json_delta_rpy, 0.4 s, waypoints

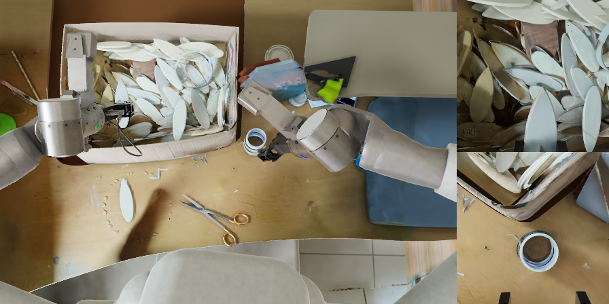R 350 -96 133, 22 26 -94, 77 -64 0, 57. L 406 221 176, 43 -15 -89, 0 -99 17, 28. Camera 104 -7 1080, 23 0 -97, 2 -100 0

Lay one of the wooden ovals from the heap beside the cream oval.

{"right": {"position": {"x": -0.1, "y": 0.2, "z": 0.1}, "grip": 0.83}, "left": {"position": {"x": -139.4, "y": 75.6, "z": -10.6}, "rotation": {"roll": -4.7, "pitch": 14.1, "yaw": -15.1}, "grip": 0.25}}
